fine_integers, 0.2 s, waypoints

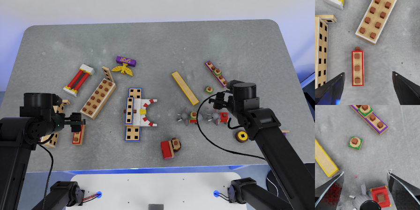R 331 -275 157, 64 -3 -77, -18 -98 -12, 53. L 240 298 197, 42 -1 -91, -2 -100 0, 61. Camera 5 -8 847, 41 0 -91, -1 -100 0
33089,-27506,15677,-28925,3296,-10432,5300,24039,29817,19690,30625,-356,6823,6089

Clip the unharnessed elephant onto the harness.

36269,-26856,14683,-29537,4889,-8273,5298,24038,29817,19688,30621,-327,6819,6144
